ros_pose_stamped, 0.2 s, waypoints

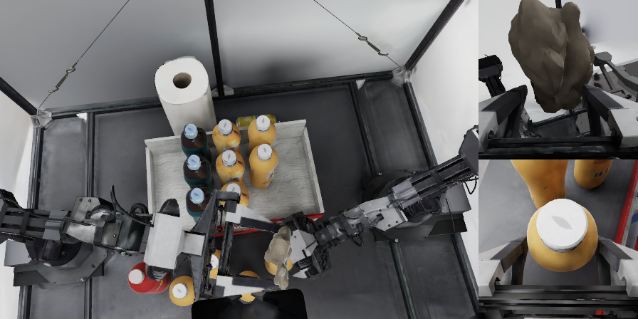R -112 -101 144, -20 62 -76, 95 30 0, 69. L -141 -56 558, -27 -96 2, -96 26 -11, 58. Camera -180 -4 1062, 34 -2 -94, -12 -99 -2
right_pose: {position: {x: -0.1125, y: -0.1011, z: 0.1436}, orientation: {x: -0.556, y: -0.755, z: -0.204, w: 0.281}}
right_gripper: {position: 0.0691}
left_pose: {position: {x: -0.1410, y: -0.0558, z: 0.5583}, orientation: {x: 0.394, y: -0.578, z: 0.463, w: 0.545}}
left_gripper: {position: 0.0575}

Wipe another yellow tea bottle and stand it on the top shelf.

right_pose: {position: {x: -0.1113, y: -0.1010, z: 0.1437}, orientation: {x: -0.557, y: -0.754, z: -0.205, w: 0.282}}
right_gripper: {position: 0.0696}
left_pose: {position: {x: -0.1411, y: -0.0555, z: 0.5585}, orientation: {x: 0.393, y: -0.578, z: 0.462, w: 0.546}}
left_gripper: {position: 0.0168}
